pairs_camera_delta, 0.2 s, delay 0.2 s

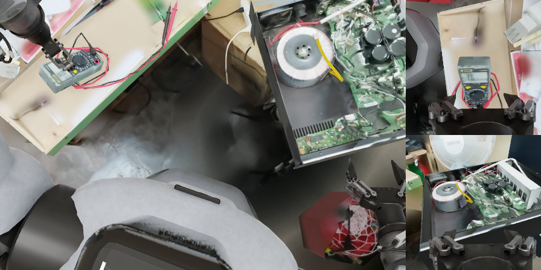R 360 56 862, 4 -71 70, 100 4 -1, 90. L -319 -180 908, 1 16 99, -65 -75 13, 88. Camera 1002, 0 -15 -99

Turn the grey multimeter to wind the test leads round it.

L: position x=-2 y=-5 z=-36 rotation rx=+0.2 ry=-0.3 rz=-0.1 grip=+1
